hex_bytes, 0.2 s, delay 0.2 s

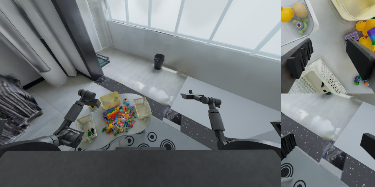R 489 806 654, -3 67 74, 100 3 1, 96. L -490 882 544, -3 99 15, 99 5 -11, 48. Base. Camera 1029, 0 77 64, 100 0 0

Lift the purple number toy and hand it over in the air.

80080080080080080000075891A9BE8098316587F8800800800
